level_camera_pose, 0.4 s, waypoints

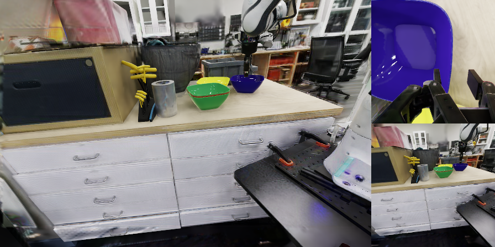R 331 173 875, 12 96 26, -40 28 -87, 40. Camera 308, -4 47 88, 100 8 0
R583543469512596526460528413040

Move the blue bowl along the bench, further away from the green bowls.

R584556471512596526461529413040
